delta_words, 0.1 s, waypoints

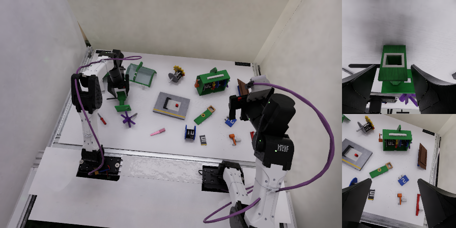R 275 560 349, -9 37 93, 97 -16 16, 88. L -275 870 589, -1 100 1, 99 1 14, 67. Camera 922, 2 88 47, 100 -2 0

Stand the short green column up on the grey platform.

R right 1 down 1 tipaway 0 L right 1 down 3 away 8 tipaway 2 close 1
